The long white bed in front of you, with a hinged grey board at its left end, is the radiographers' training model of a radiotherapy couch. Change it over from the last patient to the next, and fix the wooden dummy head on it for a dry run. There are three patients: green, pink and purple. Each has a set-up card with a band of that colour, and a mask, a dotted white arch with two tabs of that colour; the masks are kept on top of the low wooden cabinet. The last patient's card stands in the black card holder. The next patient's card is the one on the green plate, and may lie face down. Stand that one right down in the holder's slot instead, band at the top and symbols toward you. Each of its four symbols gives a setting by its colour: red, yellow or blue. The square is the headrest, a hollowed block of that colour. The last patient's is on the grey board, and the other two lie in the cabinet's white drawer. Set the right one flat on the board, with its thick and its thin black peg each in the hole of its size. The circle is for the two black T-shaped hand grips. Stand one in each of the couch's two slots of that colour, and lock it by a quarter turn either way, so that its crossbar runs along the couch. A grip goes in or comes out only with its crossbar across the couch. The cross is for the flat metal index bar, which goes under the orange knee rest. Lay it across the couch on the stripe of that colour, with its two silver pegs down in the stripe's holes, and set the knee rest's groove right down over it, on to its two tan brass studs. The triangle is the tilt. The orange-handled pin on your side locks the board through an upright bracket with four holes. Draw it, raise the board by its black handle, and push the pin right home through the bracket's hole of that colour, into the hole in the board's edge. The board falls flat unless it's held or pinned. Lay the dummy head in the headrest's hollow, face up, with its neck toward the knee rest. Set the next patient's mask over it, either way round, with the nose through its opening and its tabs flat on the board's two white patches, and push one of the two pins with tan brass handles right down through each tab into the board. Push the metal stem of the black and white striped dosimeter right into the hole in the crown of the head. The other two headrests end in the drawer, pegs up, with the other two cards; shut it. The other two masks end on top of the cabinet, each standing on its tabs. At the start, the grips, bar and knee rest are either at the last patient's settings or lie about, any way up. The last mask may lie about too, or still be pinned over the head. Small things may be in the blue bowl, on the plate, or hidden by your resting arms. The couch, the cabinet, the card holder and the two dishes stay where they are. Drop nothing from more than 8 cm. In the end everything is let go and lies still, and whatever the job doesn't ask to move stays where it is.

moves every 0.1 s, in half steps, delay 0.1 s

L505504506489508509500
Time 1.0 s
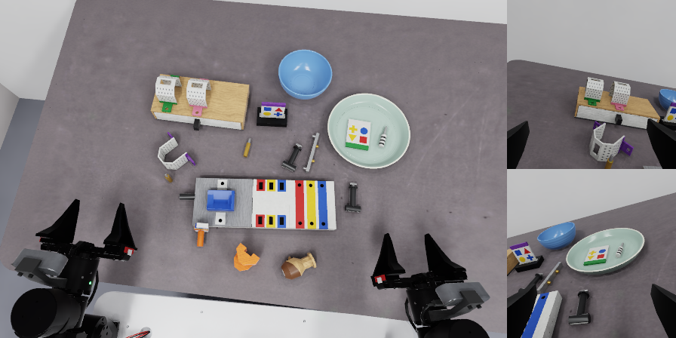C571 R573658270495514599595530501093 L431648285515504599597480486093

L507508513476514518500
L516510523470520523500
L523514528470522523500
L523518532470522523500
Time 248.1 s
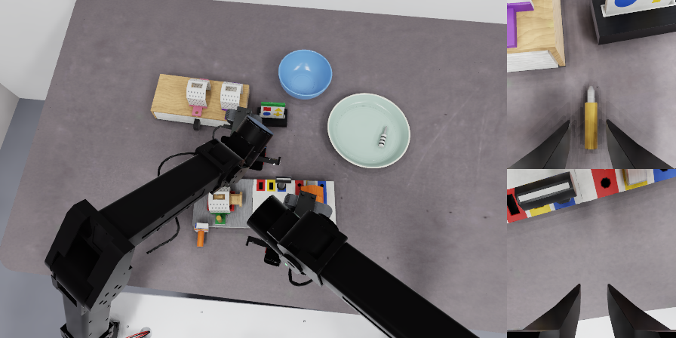C571 R518673262502600499596498470022 L496690326512586549597500476028

L504506502500504498472
L504502500500504498472
L504500498500502498486
L504500498498502500492
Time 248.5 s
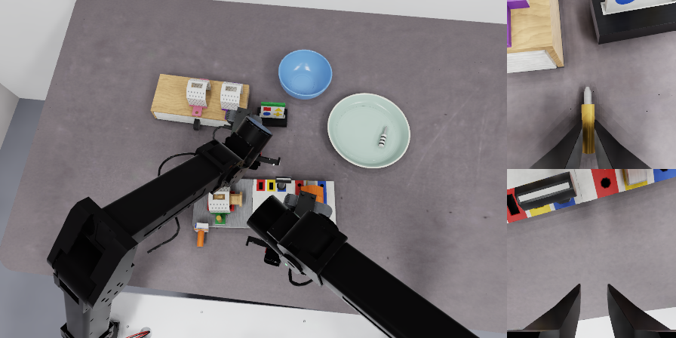C571 R518673262502600499596498470022 L496691327513586549597500475009

L504500498498502500492
L504500496498502500492
hold
hold
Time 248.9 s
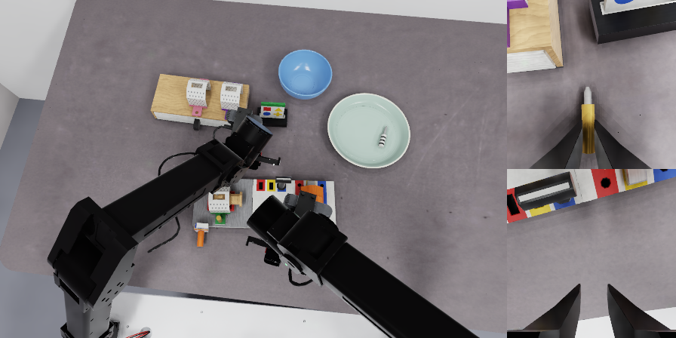C571 R518673262502600499596498470022 L496691327513586549597500475009

hold
hold
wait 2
L500484500
L500468500
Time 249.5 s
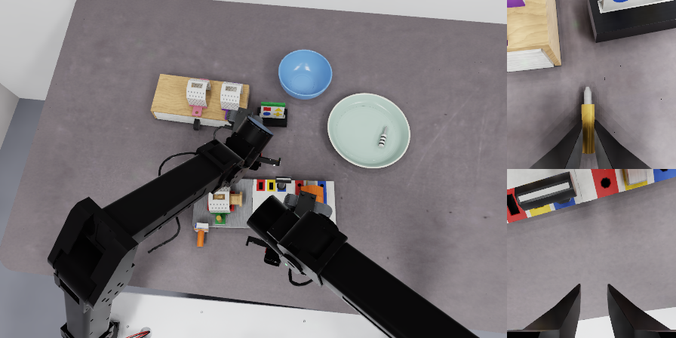C571 R518673262502600499596498470022 L496691326513587548597500474009

L498462500490492495492
L496462500479484488492
L490472495469476487492
L485484487465474489492
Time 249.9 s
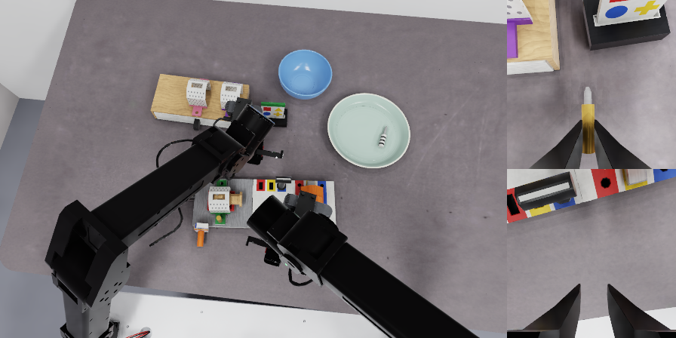C571 R518673262502600499596498470022 L497684326516590541597493479009

L484488479463476489492
L486484479465476487492
L484484481465476487492
L486484479465476487492
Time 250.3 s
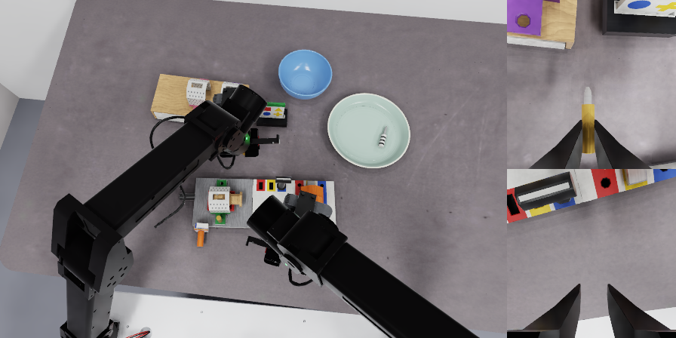C571 R518673262502600499596498470022 L495680323520596520598480498009

L484486477465476487492
L484484475465476489492
L484484475465476489492
L484486475465478487492
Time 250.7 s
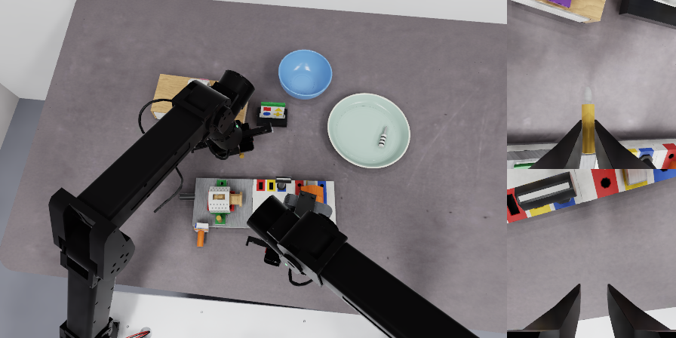C571 R518673262502600499596498470022 L493677319526596502595474517009

L484486475465478487492
L484486475465476487492
L486486475465476487492
L486488475465478487492
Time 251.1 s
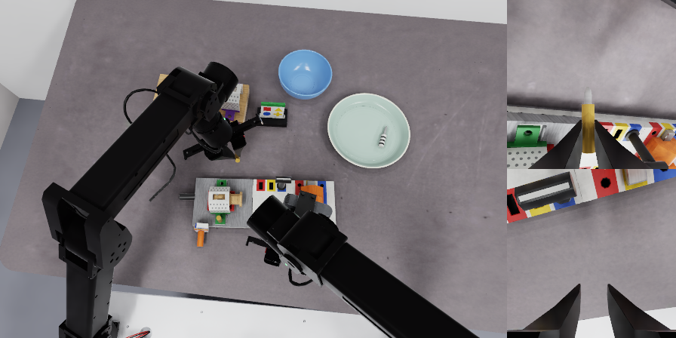C571 R518673262502600499596498470022 L491674315535593488590471534009

L486488475465478489492
L486488473463478489492
L484488473463478487492
L484488473463476487492
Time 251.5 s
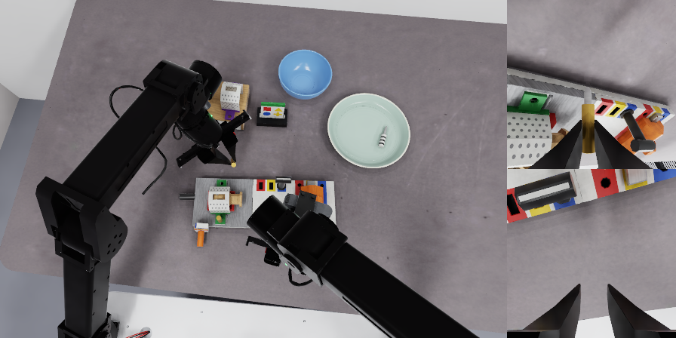C571 R518673262502600499596498470022 L489672310547584472580473553009

L484492475463476487492
L486490475465478487492
L486492477465478487492
L484492477465478487492
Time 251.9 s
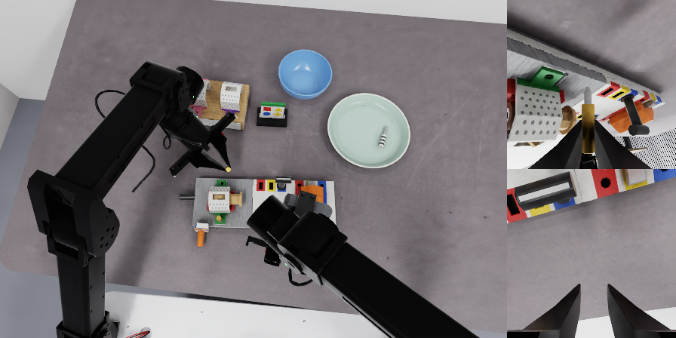C571 R518673262502600499596498470022 L486671306558573462570480569009

L486494481463476485492
L488498483463476485492
L491502489465478487492
L491506493467480489492
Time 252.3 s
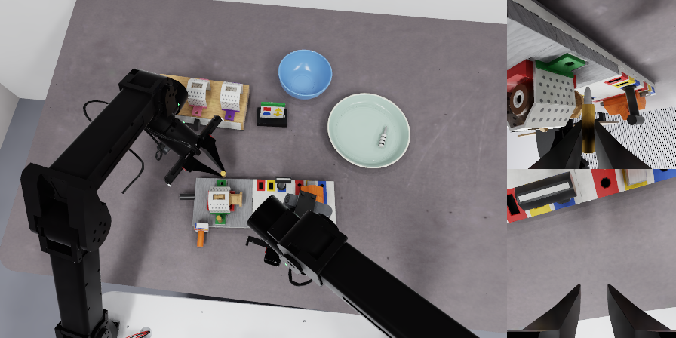C571 R518673262502600499596498470022 L484671303568560458559489580009

L493504495473486490492
L493504495484492495492
L495508494492496499492
L496510496
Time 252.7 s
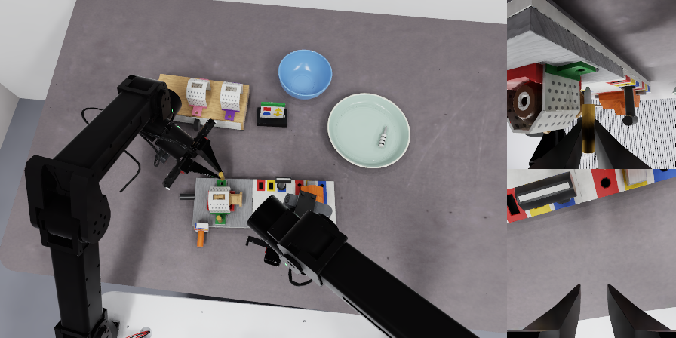C571 R518673262502600499596498470022 L483673303574552456553496585009

L496504498
L496500498
L496498498
L498498496
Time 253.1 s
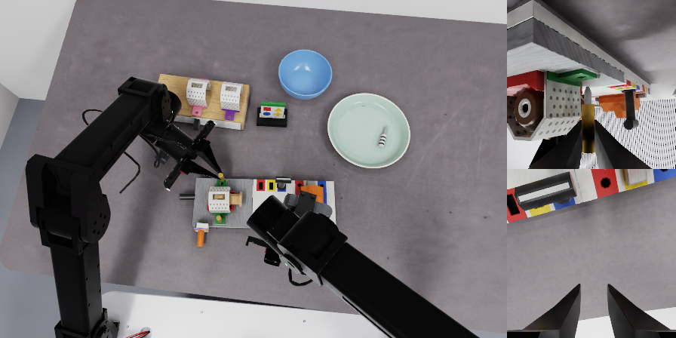C571 R518673262502600499596498470022 L483675303574552457553496585009

L498498496
L498498496
L498496498
hold
hold
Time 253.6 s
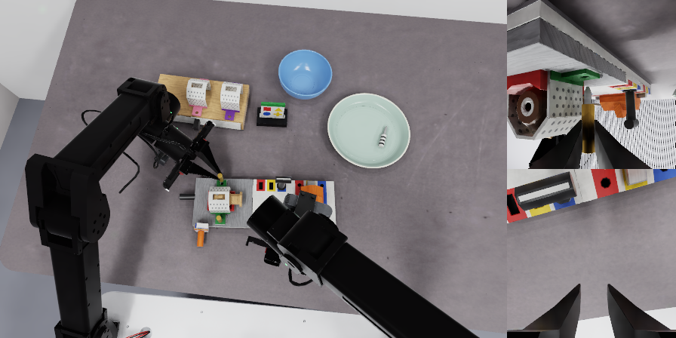C571 R518673262502600499596498470022 L483674303574551456552498585009

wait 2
L500502500
L498504500498498500492
L498506500
L498508500
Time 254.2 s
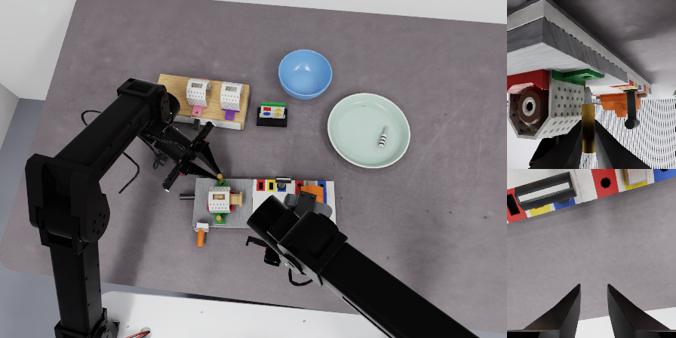C571 R518673262502600499596498470022 L483675302574550456552498586009

L500510502
L500512502
L500516502
L500518500
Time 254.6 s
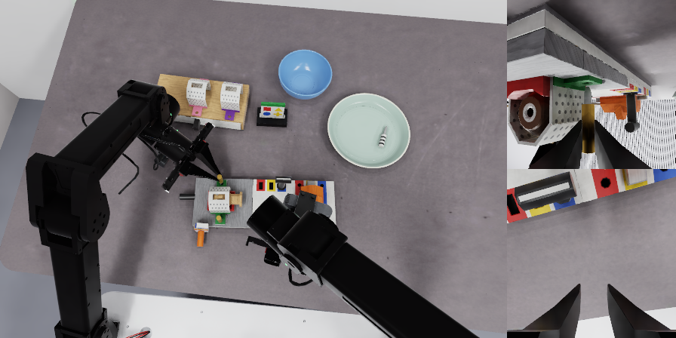C571 R518673262502600499596498470022 L483676302575550456552498586009

L500516502
L500516502
L500518502
L500518502
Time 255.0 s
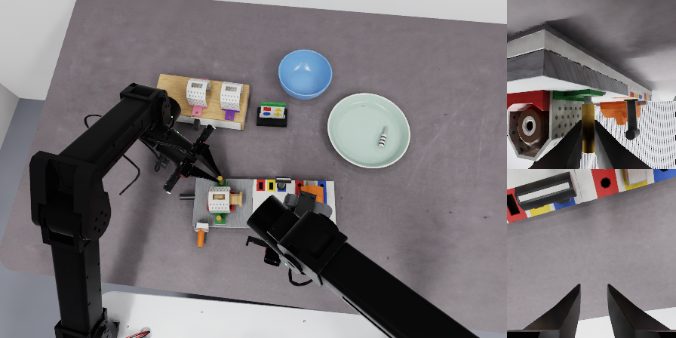C571 R518673262502600499596498470022 L483679302575550456551498586009

L500514500
L500508500
L500504500
L498504500
